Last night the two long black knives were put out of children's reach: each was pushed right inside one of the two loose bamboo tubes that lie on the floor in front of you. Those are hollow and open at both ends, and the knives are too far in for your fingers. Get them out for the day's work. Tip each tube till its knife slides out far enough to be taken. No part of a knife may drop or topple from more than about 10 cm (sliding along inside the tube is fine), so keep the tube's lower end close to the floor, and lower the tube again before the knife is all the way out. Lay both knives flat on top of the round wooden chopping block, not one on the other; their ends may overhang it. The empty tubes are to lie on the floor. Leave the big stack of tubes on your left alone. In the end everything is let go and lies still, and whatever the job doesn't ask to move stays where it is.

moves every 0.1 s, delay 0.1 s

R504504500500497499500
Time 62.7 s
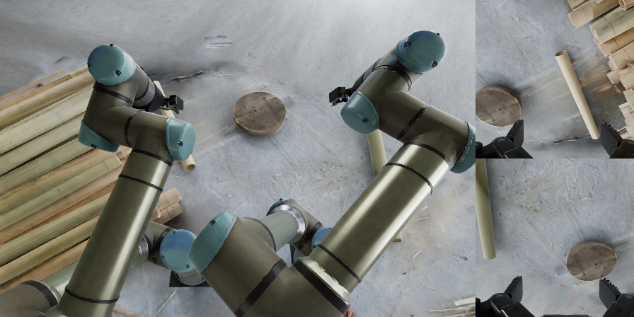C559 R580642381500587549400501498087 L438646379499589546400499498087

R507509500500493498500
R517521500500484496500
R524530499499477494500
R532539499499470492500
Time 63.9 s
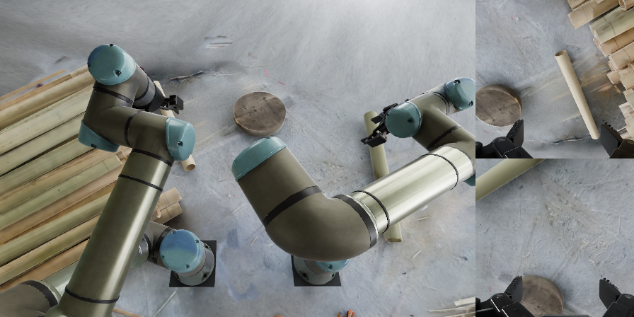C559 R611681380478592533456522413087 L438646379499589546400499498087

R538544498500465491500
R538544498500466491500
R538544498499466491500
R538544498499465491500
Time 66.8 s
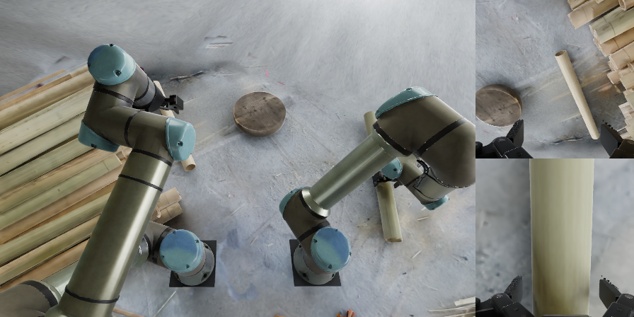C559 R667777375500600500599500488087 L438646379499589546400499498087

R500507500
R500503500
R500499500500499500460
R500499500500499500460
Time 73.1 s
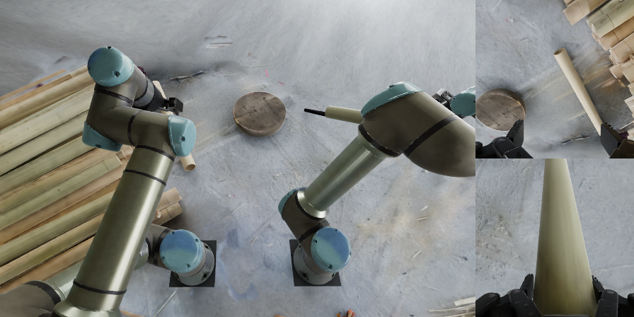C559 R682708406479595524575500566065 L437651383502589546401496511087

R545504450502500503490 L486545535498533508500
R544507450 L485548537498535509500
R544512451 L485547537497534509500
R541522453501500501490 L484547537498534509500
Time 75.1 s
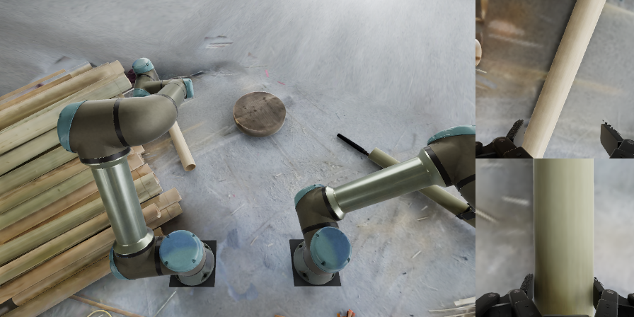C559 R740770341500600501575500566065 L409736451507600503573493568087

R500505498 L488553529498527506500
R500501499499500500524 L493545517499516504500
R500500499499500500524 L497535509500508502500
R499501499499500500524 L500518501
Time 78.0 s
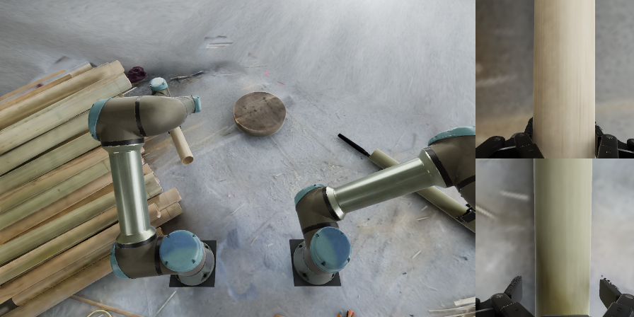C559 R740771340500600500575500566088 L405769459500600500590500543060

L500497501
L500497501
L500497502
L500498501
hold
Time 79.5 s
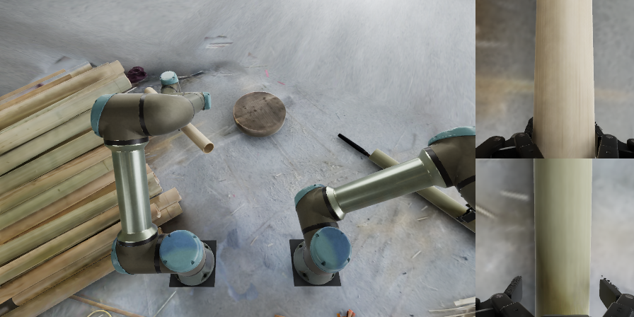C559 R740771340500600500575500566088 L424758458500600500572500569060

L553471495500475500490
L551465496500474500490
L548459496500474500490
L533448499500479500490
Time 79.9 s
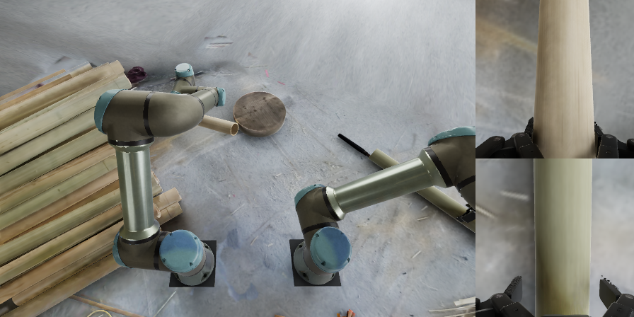C559 R740771340500600500575500566088 L441747457500600500550500587060

L518442502500484500490
L498438506500491500490
L489441507500495500490
L480446507500499499490
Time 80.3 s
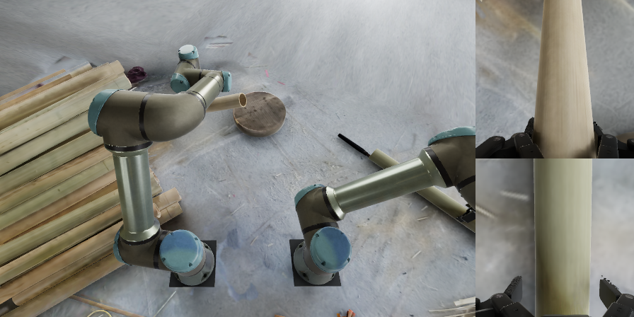C559 R740771340500600500575500566088 L445723458500600500532500595060

L479450507499499498490
L479454507499500497490
L481455507499500497490
L503469499500500501490
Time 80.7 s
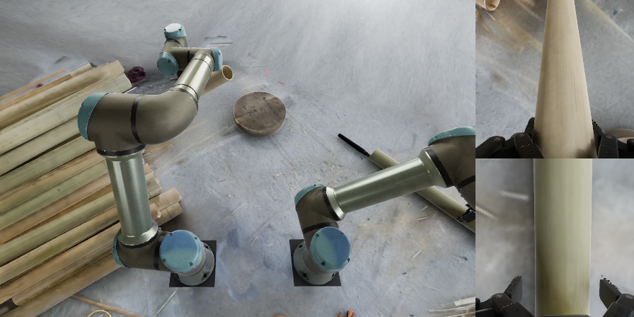C559 R740771340500600500575500566088 L439708460503600499532500595060

L525479492501500505490
L542490485502500508490
L542492486503500508490
L542493486503500508490
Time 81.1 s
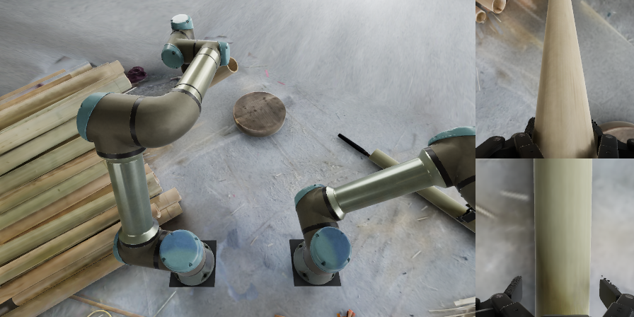C559 R740771340500600500575500566088 L450700457496600501532500595060

L541493487503500508490
L531495489502500506490
L522497492502500505490
L510499497
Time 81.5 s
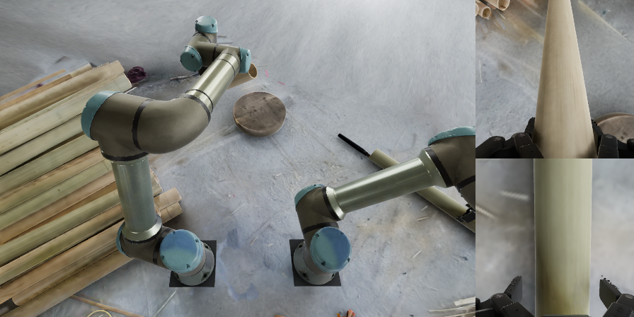C559 R740771340500600500575500566088 L462698453488599504532500595060

L504499499
hold
hold
hold
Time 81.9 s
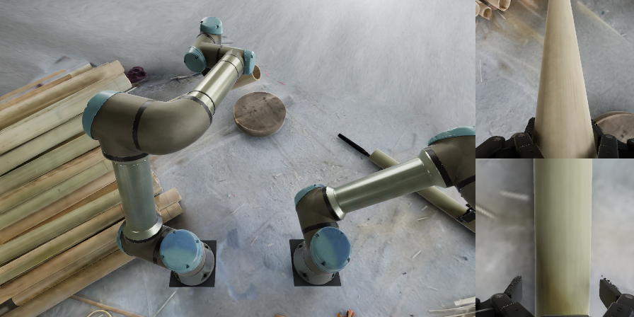C559 R740771340500600500575500566088 L463697452486599505532500595060

L503509499
L508518497500499502490
L526528491501500504490
L541531486501500505490
L555524482501500505490
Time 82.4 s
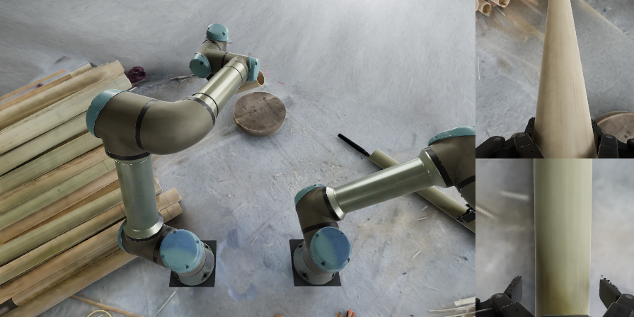C559 R740771340500600500575500566088 L471706450483598506532500595060

L558515481502500505490
L561511480502500506490
L560511479502500506490
L561508479501500505490
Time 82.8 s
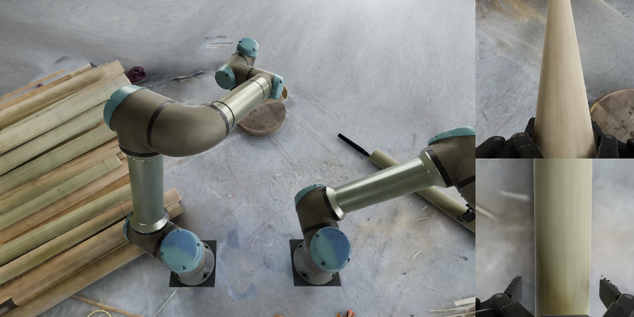C559 R740771340500600500575500566088 L493710443476597508531499595060

L561507479501500504490
L561506480
L561506480
L560514480
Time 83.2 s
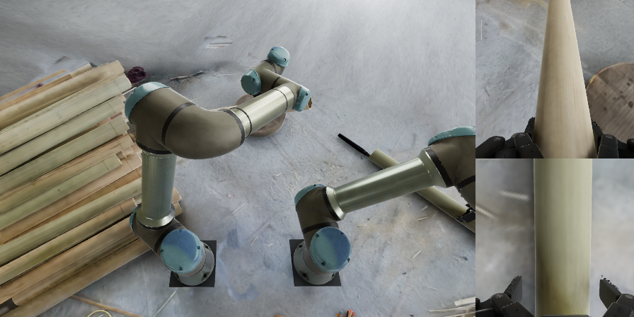C559 R740771340500600500575500566088 L515712435473596510531499595060

L559520480
L555531481500500502490
L552535482
L550539483499500500490
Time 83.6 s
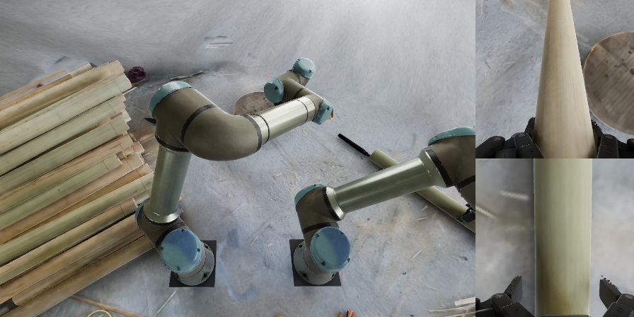C559 R740771340500600500575500566088 L533719429472595510531500595060

L551538483499500497490
L551540483498500494490
L551541483497500492490
L546547484496500491490
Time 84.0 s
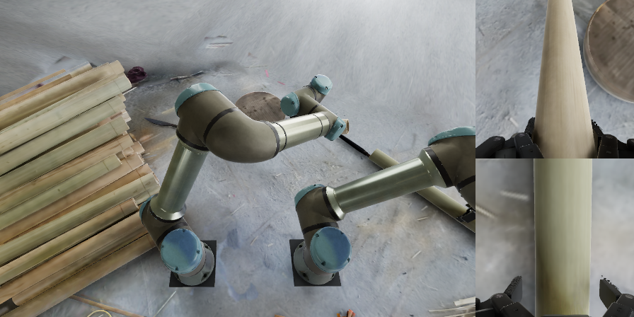C559 R740771340500600500575500566088 L552733423476597508531499595060

L542552485496500491490
L535559487497500491490
L532561488497500491490
L528559489497500492490
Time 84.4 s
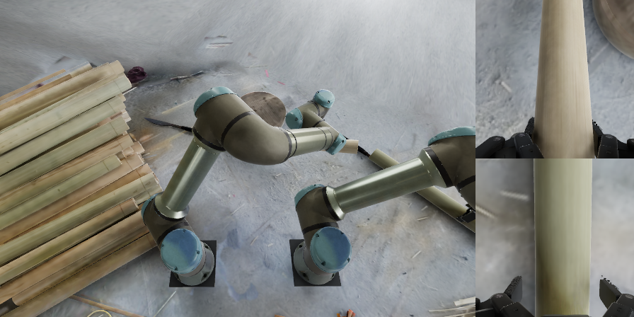C559 R740771340500600500575500566088 L568754418490599504531499595060

L526555489497500493490
L521545490497500495490
L517537492498500495490
L511525495498500497490
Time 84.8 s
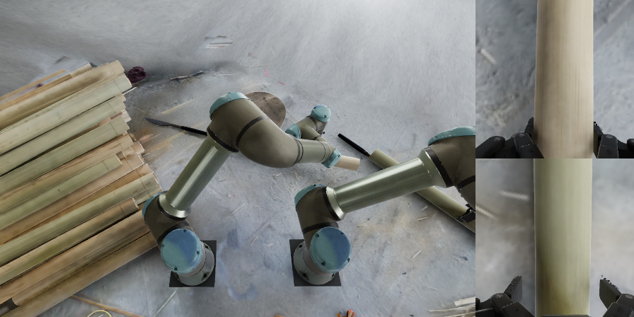C559 R740771340500600500575500566088 L576770415497600501531500595060

L508518496
L503509497
L502505498
L500501499500500499527
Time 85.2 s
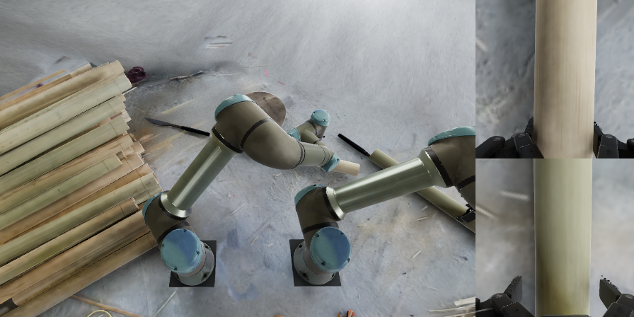C559 R740771340500600500575500566088 L578775414499600500531500595060

L500501499500500499527
L499501498500500500527
L500500499500500500519
L500500499500500500506
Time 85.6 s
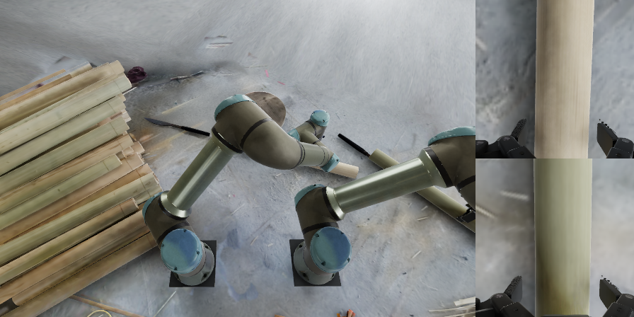C559 R740771340500600500575500566088 L578775414500600500531500595084

hold
L499501498
L499501499
L500501499
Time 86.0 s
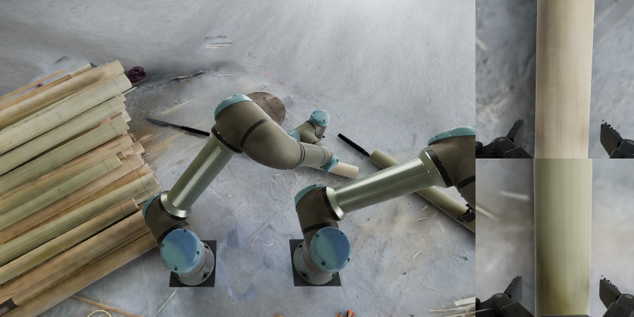C559 R740771340500600500575500566088 L578775414500600500531500595087

hold
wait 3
L500490500
L500480500
L499455500
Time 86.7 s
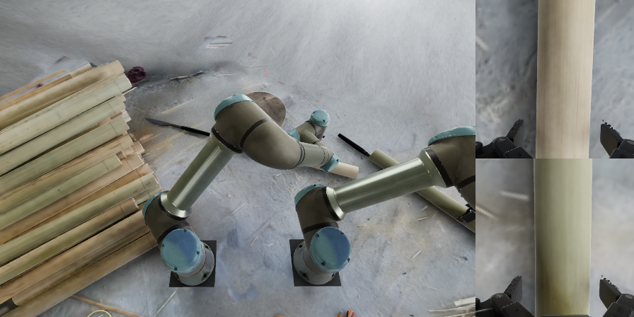C559 R740771340500600500575500566088 L578773414500600500531500595087

L499439501
L484432506
L469439511
L447462518
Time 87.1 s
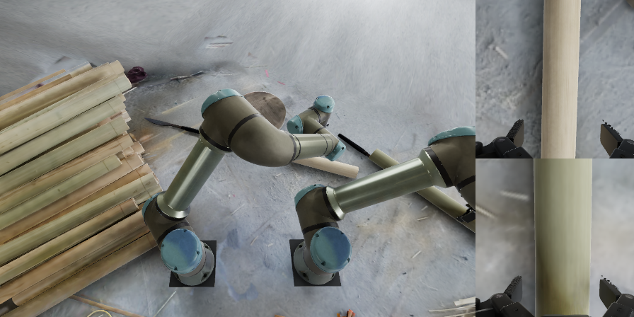C559 R740771340500600500575500566088 L574750416500600500531500595087

L437482522
L429498524499500501465
L429499524500500500465
L429501524500500500467
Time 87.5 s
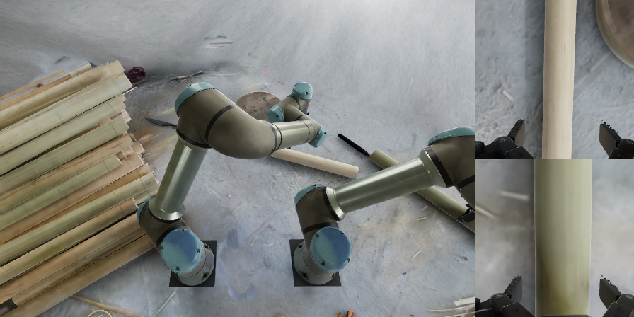C559 R740771340500600500575500566088 L550746424500600500531500595068

L428501524500500500485
L429501524
L428501524
L429501524
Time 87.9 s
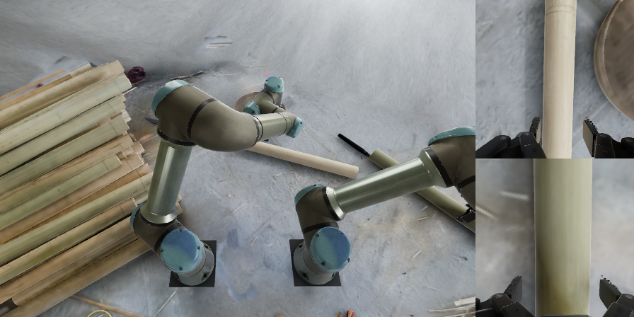C559 R740771340500600500575500566088 L524746433500600500531500595052

L428501524
L429501524
L428501524
L429501523
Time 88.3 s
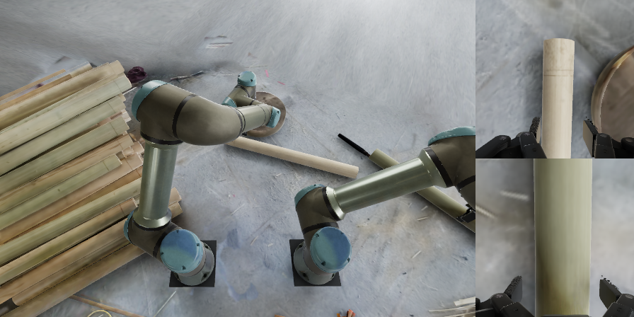C559 R740771340500600500575500566088 L498747442500600500531500595052

L428502523
L429503523
L428503524
L429503524
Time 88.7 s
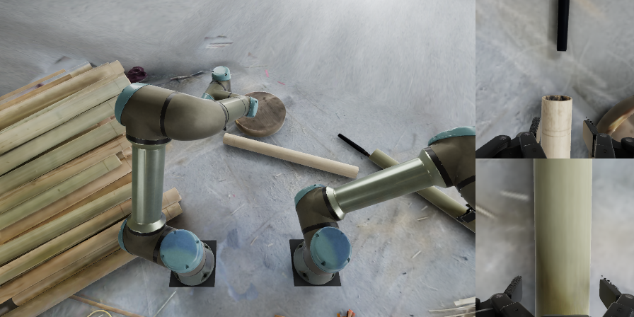C559 R740771340500600500575500566088 L475747449500600500531500595052

L428502524
L429503523
L428503523
L428503523
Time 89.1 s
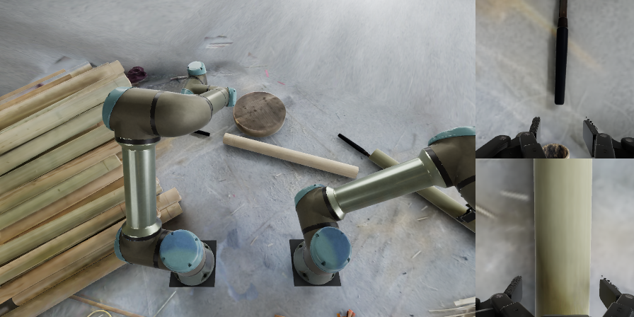C559 R740771340500600500575500566088 L446748460500600500531500595052

L428503523
L428503523
L429503523
L432510522
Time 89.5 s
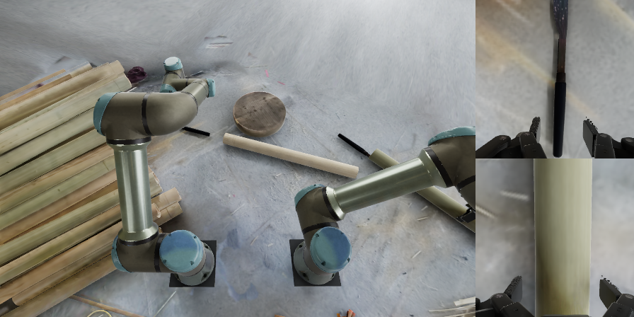C559 R740771340500600500575500566088 L419748469500600500531500595052

L436518520
L459526512
L480528505
L497519500
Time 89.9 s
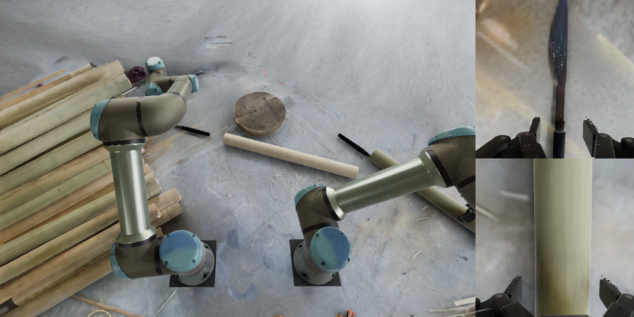C559 R740771340500600500575500566088 L403754474500600500531500595052

L498509499
L499501499
L499501499
L499501499
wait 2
L500511500
L500522500
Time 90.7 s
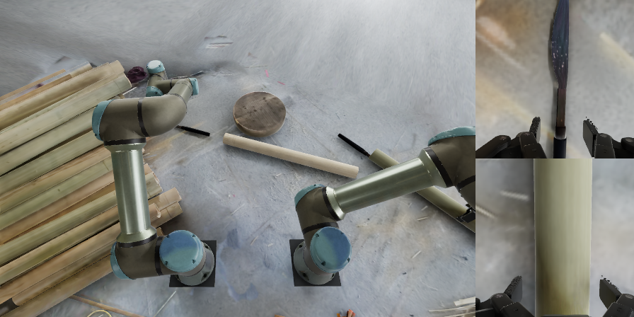C559 R740771340500600500575500566088 L403758474500600500531500595052

L501538501
L502546502500501500500
L502544502
L503536501
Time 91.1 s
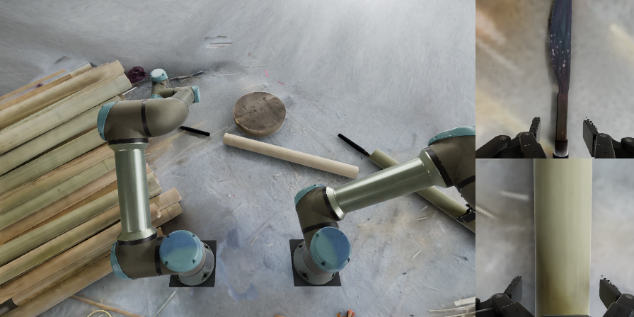C559 R740771340500600500575500566088 L403773475500600500532500595052

L502523501
L502516501
L501507501
L501502502
